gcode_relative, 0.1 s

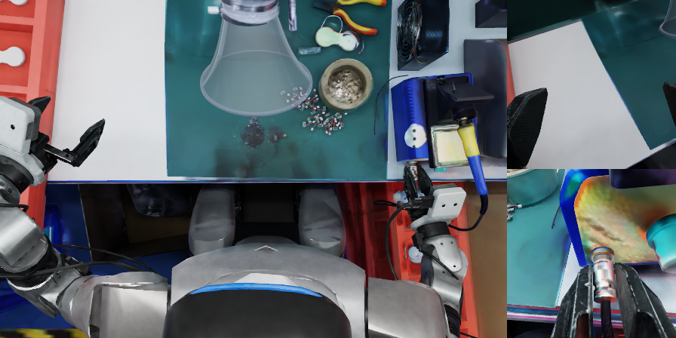R 147 -274 23, 89 12 -45, 8 -99 -10, 15. L 229 272 203, 71 -34 -61, -40 -91 4, 82. Camera 152 3 734, 0 3 -100, 0 -100 -3

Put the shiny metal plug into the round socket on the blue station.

T1 G91 G1 X0.0 Y0.0 Z0.0 A0.0 B0.0 C0.0 S0.0
